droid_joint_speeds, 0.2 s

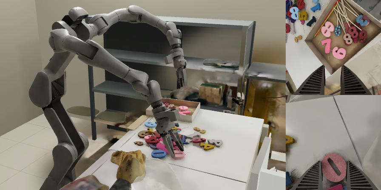R joints 46 -38 -130 -78 148 -8 -42, 698 -296 25, 48 -17 -86, -33 -94 0, 65. L joints -80 65 152 -83 -2 -37 -36, 574 336 163, 31 -31 -90, -62 65 -44, 44. Camera 1018 -1670 832, -32 88 -34, 94 34 0

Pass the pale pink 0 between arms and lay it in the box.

[0.07, -0.04, 0.00, -0.06, 0.01, -0.03, -0.03, 0.49, -0.24, 0.17, 0.07, -0.52, 0.11, 0.34, -0.01, 0.63]
